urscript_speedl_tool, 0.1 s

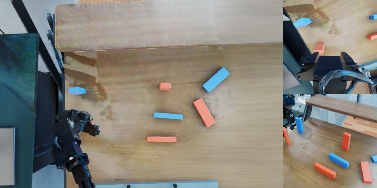R -174 693 -48, 2 100 -3, 93 -3 -36, 56. Camera 845, -4 100 5, 100 4 0

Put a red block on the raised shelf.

speedl(in_tool([0.006, -0.060, 0.030, 0.05, -0.24, -0.04]), a=5)
rq_move(0)
